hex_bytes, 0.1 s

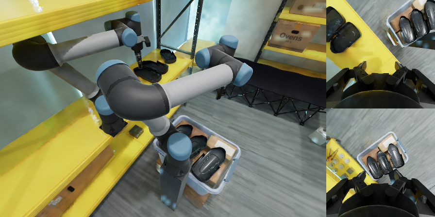R 282 554 648, 1 100 0, 26 0 -96, 85. L -160 530 919, 0 100 2, 25 2 -97, 85. Camera 848, 0 72 69, 100 0 0

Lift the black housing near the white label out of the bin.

8DF87F92A7EA7DC7B7000800800800800800800003
